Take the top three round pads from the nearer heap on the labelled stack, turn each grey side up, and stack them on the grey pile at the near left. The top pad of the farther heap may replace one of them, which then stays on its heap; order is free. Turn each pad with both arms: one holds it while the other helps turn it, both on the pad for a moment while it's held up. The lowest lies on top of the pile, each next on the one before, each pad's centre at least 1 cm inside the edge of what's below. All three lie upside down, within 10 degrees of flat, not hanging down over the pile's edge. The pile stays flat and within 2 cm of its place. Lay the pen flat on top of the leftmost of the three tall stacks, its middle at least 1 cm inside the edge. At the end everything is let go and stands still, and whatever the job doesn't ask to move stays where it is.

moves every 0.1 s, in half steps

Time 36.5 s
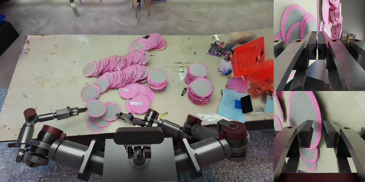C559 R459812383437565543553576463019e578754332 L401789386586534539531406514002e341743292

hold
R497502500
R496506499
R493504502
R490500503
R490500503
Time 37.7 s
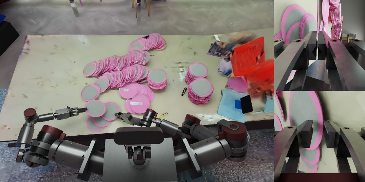C559 R456812384437564543553577463019e576752332 L401789386586534539531406514002e341743292

R496500502
R496500502500500500492
R499500502500500500491
R501498498502500501493
R502494497503500502500
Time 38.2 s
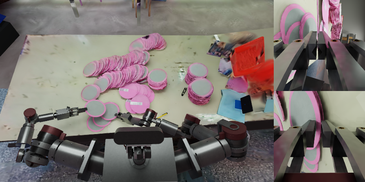C559 R456812384436564543552577464010e576752332 L401789386586534539531406514002e341743292

R503490500505500506500
R502486501504500508500
R502480501507500510500e526512502
R502472501510500513500e530516498
R500468503514498518500
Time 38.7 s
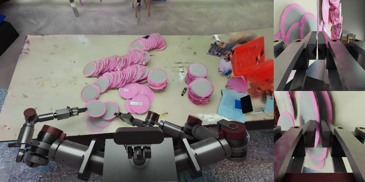C559 R455807384431556546546583468009e580755332 L401789386586534539531406514002e341743292

R499468504516500522500
R499474504514502521491
R498476503514500518491
R499488502509500512500
hold
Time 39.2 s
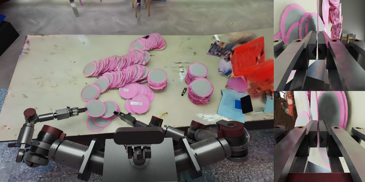C559 R454800384423537552531593479003e586760325 L401789386586534539531406514002e341743292

hold
hold
hold
R521494486503498500498
R542488472504498501498
R570484461513498500498
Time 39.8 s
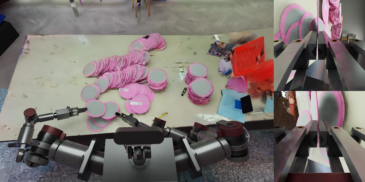C559 R460797380422535552530594482003e592763322 L401789386586534539531406514002e341743292

R586478453522496497498
R579476470541494483498
R561472489558492471498
R548466496564490469499
R544464498566490467498
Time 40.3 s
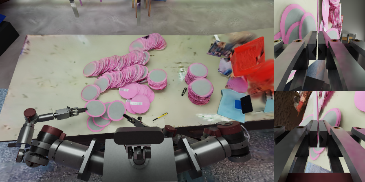C559 R476788375423524560548584527002e608767314 L401789386586534539531406514002e341743292

R543472503563490460499
R542478504560490458499
R543486510556492453499e528498509
R543492513555494449499e519498505
R541496509549496449499
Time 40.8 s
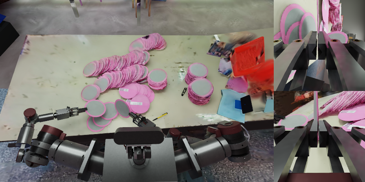C559 R487784377429523566570530565002e615766317 L401789386586534539531406514002e341743292

R541496509550494448499
R540492510552494449499
R540492513553494447499e513502483
R539492512553494447499e513506470
R542498507549496449499
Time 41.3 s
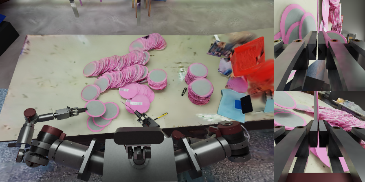C559 R497783379436523573563461567002e618766317 L401789386586534539531406514002e341743292

R543500510549496447499
R540500513549494447499e517500491
R539506522542492442499e517500491
R541520526534494436499
R540522530531496436499
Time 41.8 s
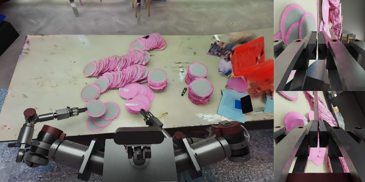C559 R508785384444526579521412543002e621765318 L401789386586534539531406514002e341743292

R537520531531494436499e496498509
R529528525523494447499e494502491
R524540518512498461499
R511536511505500476499
R502530507500500490499
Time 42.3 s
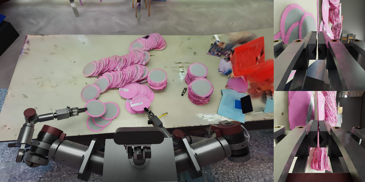C559 R514793390453533582485406529002e620765319 L401789386586534539531406514002e341743292

R500530500496498495514e500508464
R502530497495500496506e501508456
R507542490491502498507
R506542489492500497500
R503540492494500495507
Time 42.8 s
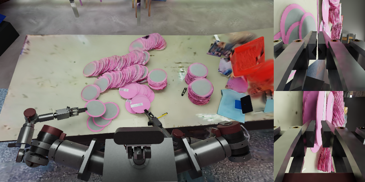C559 R515802389454539580481408534011e620766314 L401789386586534539531406514002e341743292

R502540494492500494505e495504481
R500534497492500497509e494504478
R500532497493500500507
R506518489497500498506
R511504483
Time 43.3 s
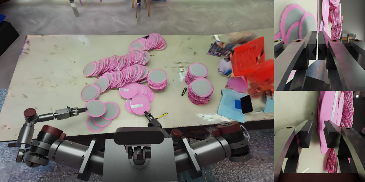C559 R515809387455544578478410538021e619767311 L401789386586534539531406514002e341743292

R513498473
R519496469e519500459
R513500480e513500467
R506502492
hold
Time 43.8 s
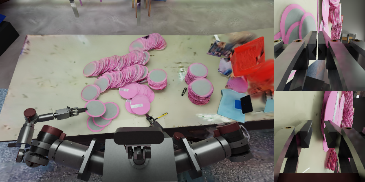C559 R518809382455544577478410539021e621767306 L401789386586534539531406514002e341743292

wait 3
R491478488494500508500 L500496500
R483458479487502513500 L500492500
R460450480476506525500 L500486500
R440450479466508534500 L500482500
R418472492461512538500 L498482499
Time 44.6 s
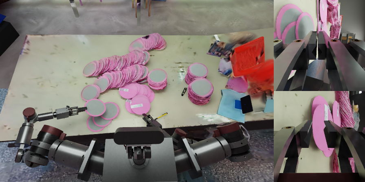C559 R509799378450549571497417556021e616767306 L401785386586534538531406513002e340742292

R406496504458516538500 L498482499
R398504508455518539500 L500484500
R397502509455518539500 L500486500
R396502511457518540505 L500490500
R396502511457518540505 L498492499
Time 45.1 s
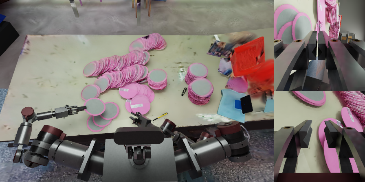C559 R484801381442557559534451580024e596765310 L401782386586534538531406513002e339740291

R397504509458516538500e436480534 L499496502
R397502509458516538500e441478541
R399504516462516536500
R399506516463516535500
R409518523476508522500
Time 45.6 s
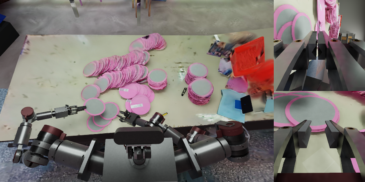C559 R460805385432556548555495583025e580759317 L401782386586534539531406513002e338740291

R420528532489504511500e443456557
R445520529496502505500e458462551
R463510525
R481504511
R492498501
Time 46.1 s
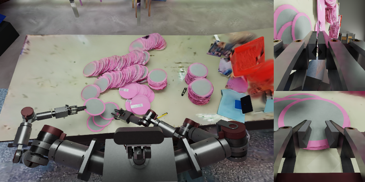C559 R450810391431555547557500582025e571752326 L401782386586534539531406513002e338740291

hold
hold
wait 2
R500504500
R500510500
R500510500
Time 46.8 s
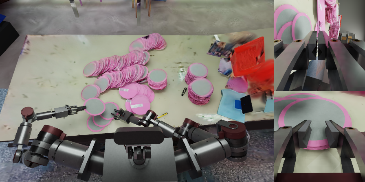C559 R449810391431554547557500582025e570752326 L401782386586534539531406513002e338740291

R500506500
hold
hold
hold
R504502498
R505500496
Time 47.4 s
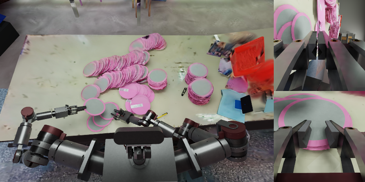C559 R449811391430554547556501583025e570752326 L401782386586534539531406513002e338740291

R505500496
R505502496e511504511
R507502498e513504513
R507500500
R506500499
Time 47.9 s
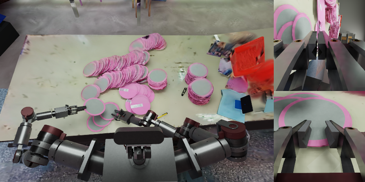C559 R450811390430554547556500583025e572753327 L401782386586534539531406513002e338740291

R505502496
R505504496
R504502498
R504502498
R504500498e511502511
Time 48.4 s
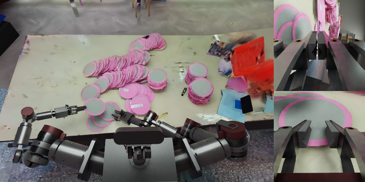C559 R451811388430554547556501583025e574754326 L401782386586534539531406513002e338740291

R506502499e512502514
R506500499
R504500498
R506502499
R506500499
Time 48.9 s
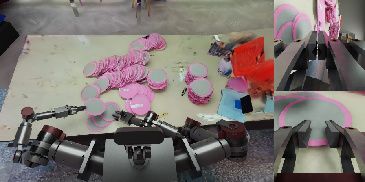C559 R452811388430554547556501583025e575754328 L401782386586534539531406513002e338740291

R505500496
hold
Re506500509
Re504498511
hold
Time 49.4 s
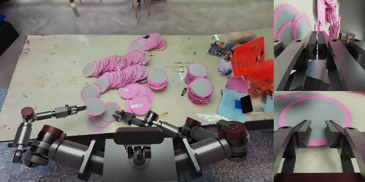C559 R452811388430554547556500583025e576755328 L401782386586534539531406513002e338740291

hold
hold
hold
hold
hold
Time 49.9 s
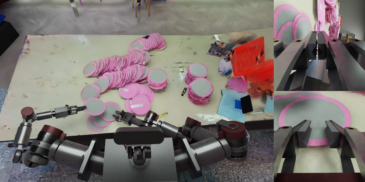C559 R452811388430554547556500583025e577755328 L401782386586534539531406513002e338740291

hold
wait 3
R505500496
R512500494
R520502490
R525504487
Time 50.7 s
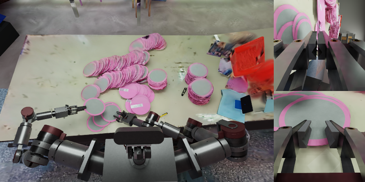C559 R455811386430554547556500583025e579756328 L401782386586534539531406513002e338740291

R519504489
R519506489
R523506487e526510502
R525508487e529512502
R522506491
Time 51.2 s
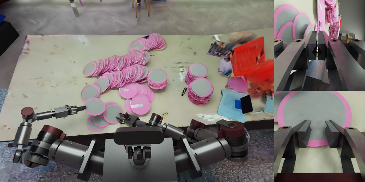C559 R460812383430554547556501583025e585759326 L401782386586534539531406513002e338740291

R521506489
R524508485
R527508485
R521506489
R520506490
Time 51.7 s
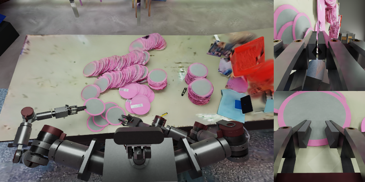C559 R465812379430554547556501583025e591762324 L401782386586534539531406513002e338740291

R524504488
R528504486
R521506489
R521506489
R524504485e527506498
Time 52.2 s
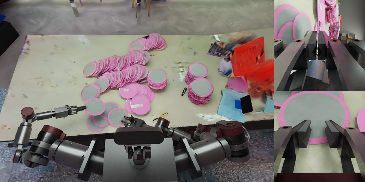C559 R471813376430554547556501583025e596764321 L401782386586534539531406513002e338740291

R527504485e528506496
R522504491
R523506490
R525504487
R527504485
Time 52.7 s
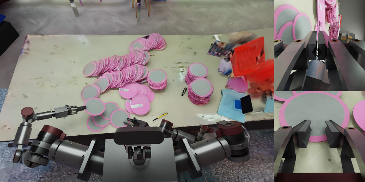C559 R476813373430554547556501583025e602765319 L401782386586534539531406513002e338740291

R521504489
R521506489
R525504487
R527504485
R521506489
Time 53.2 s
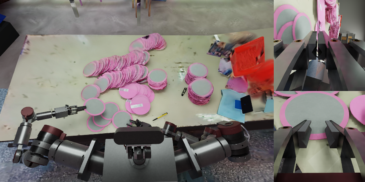C559 R482813369430554547556501583025e608766316 L401782386586534539531406513002e338740291

R521506489
R525504487
R527504485
R521506489
R521504489
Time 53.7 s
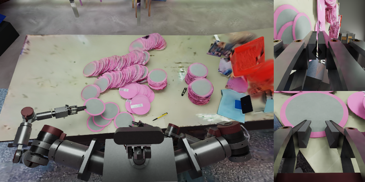C559 R487813366430553547556501583025e613767313 L401782386586534539531406513002e338740291

R521504489
R523506487
R520504490
R517504491
R515502494
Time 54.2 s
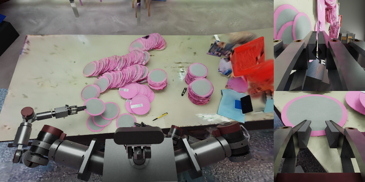C559 R491814364430554547556501583025e617767311 L401782386586534539531406513002e338740291

R515502494
R513502493
R512502494
R511502496
R509502494
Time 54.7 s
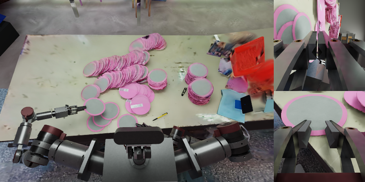C559 R494813362430554547556500583025e620767309 L401782386586534539531406513002e338740291

R509502494
R508502496
R508502496
R507502498
R505502496
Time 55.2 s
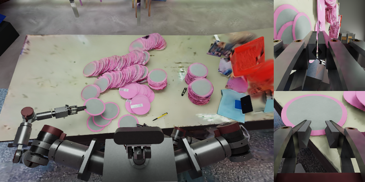C559 R496813361430554547556500583025e622767308 L401782386586534539531406513002e338740291

R505502496
R507502498
R506502499
R506502499
R505502496
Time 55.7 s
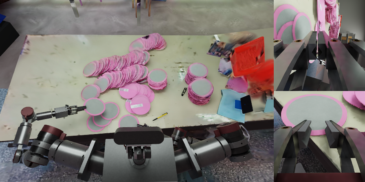C559 R497814360430554547556500583025e623766308 L401782386586534539531406513002e338740291

R505502496
R505502496
R507502498
R507500498
R506502499
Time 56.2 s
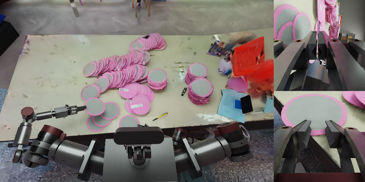C559 R498813360430554547556500583025e624766307 L401782386586534539531406513002e339740291

R503502500
hold
hold
hold
hold
R500500500
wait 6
R504500491 L514508501
R511500483 L529516502
R513502480 L552528505
R515502481 L566536505
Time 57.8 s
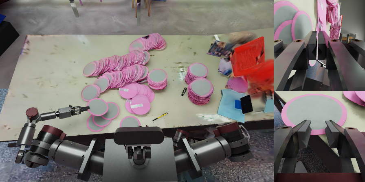C559 R500813357430554547556500583025e625766304 L408786387585535539532406514002e341743291

R509492489 L574540506
R504484495 L571542506
R498482486513500493500 L561540506
R497482475528502483500 L552540505
R493478457542500472500 L535530504
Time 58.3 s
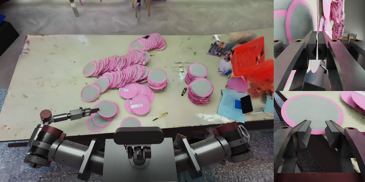C559 R502811353436554556556483581026e623766296 L423796388586534539531406514002e349750292

R491474446552498465500 L522520501
R493482457552484462500 L509520502498500499514
R498496470548472457500 L503524500498500499513
R506506489547468455500 L496528499496500509512
R504506491544466456500 L492530497491500518500
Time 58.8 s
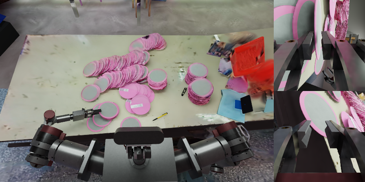C559 R501809344442548566523432569026e617766285 L424803389584539538535408517014e351751294

R505506494544466456500e510498493 L489530494491500526500
R506508495546466457500e511496483 L488530493491500528500
R504516495539472462500 L480520490493502525500
R498518503535474464500 L473510489494502521500
R494512505527482475500 L467500487494502518506
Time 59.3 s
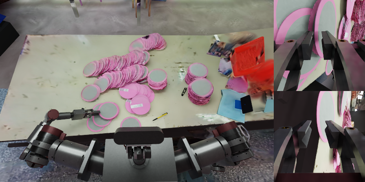C559 R502813344441545567477411540026e618766285 L420807387574558534552418524016e344744295

R495508506517488485500e496494472 L464490485494502518505
R498504503509494492500e498490456 L471468488493500520514
L480450493493500522512
L488454496495504519512
L494464501497504513506
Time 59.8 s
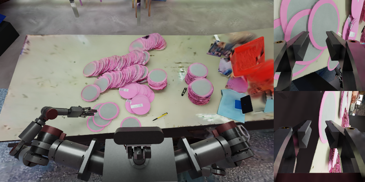C559 R502814344441544568471410533026e618765281 L415799384565571529564429530032e336735298

Re499494479 L498480503500502507500
Re500494477 L499492502
hold
hold
hold
